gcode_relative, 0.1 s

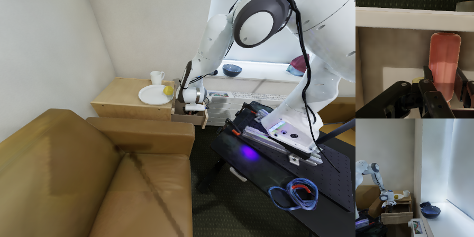R 483 96 42, 0 0 -100, 70 72 0, 29. Camera 95 635 674, 49 -50 -72, -67 -74 6

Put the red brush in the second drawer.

G91 G1 X0.0 Y-0.4 Z-0.5 A0.0 B0.0 C0.0 S5.0
